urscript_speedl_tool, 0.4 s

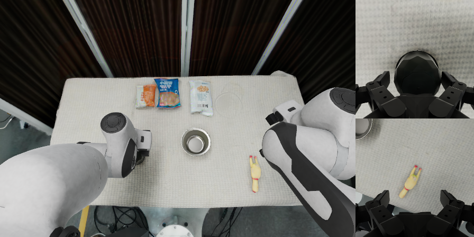R 333 667 188, 0 100 -1, 90 0 43, 85. L -173 836 213, -1 100 -1, -1 -1 -100, 85. Camera 882, 1 91 41, 100 -1 0

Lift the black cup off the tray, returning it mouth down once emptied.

speedl(in_tool([0.000, 0.000, 0.000, 0.00, 0.00, 0.00]), a=5) # right
rq_move(0) # right
speedl(in_tool([-0.001, -0.001, 0.001, 0.00, 0.00, 0.00]), a=5) # left
rq_move(12) # left
